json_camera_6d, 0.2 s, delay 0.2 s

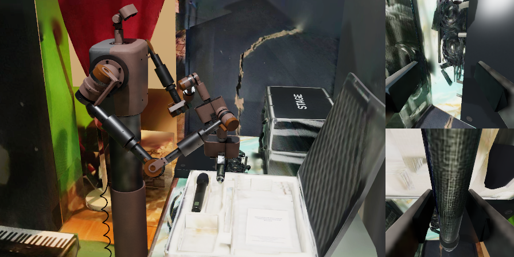R 123 163 1798, 3 77 64, -99 -4 11, 36. L 144 10 2058, 44 86 24, -89 38 26, 65. Camera 883, 0 -94 -34
{"right": {"position": [0.123, 0.163, 1.798], "rotation": [-0.109, 0.640, -0.760, -0.993, -0.044, 0.105], "gripper": 0.036}, "left": {"position": [0.144, 0.010, 2.058], "rotation": [-0.130, 0.332, -0.934, -0.887, 0.383, 0.259], "gripper": 0.065}}

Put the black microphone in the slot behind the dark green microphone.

{"right": {"position": [0.104, 0.202, 1.687], "rotation": [-0.125, 0.640, -0.758, -0.991, -0.050, 0.121], "gripper": 0.020}, "left": {"position": [0.150, -0.011, 2.119], "rotation": [-0.128, 0.339, -0.932, -0.890, 0.375, 0.259], "gripper": 0.065}}
